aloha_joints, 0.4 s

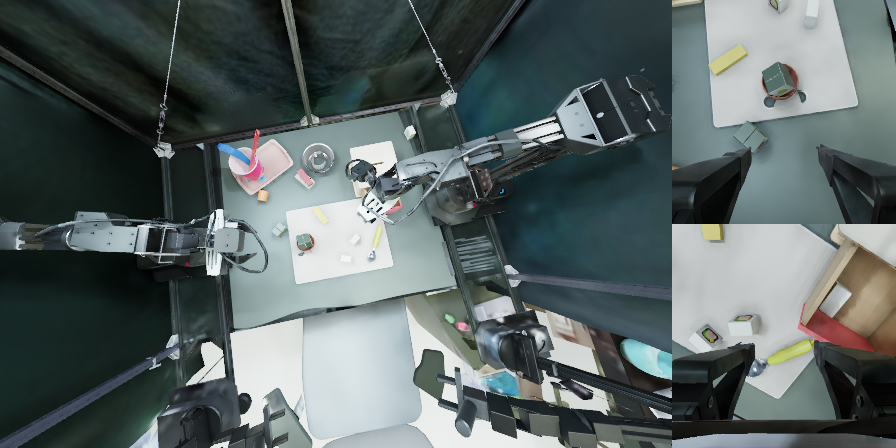R joints -2 -7 26 5 62 59, -19 -134 142, -8 14 -99, 48 -86 -16, 49. L joints -13 -41 49 2 52 -4, -43 224 185, -8 -50 -86, -98 17 0, 53. Camera -122 3 715, 16 -3 -99, -20 -98 0
[-0.219, -0.709, 0.847, 0.043, 0.900, -0.073, 0.87, -0.027, -0.130, 0.460, 0.088, 1.086, 1.025, 0.80]

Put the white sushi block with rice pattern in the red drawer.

[-0.219, -0.709, 0.847, 0.043, 0.900, -0.073, 0.86, 0.109, 0.120, 0.258, 0.037, 1.151, 0.642, 0.80]
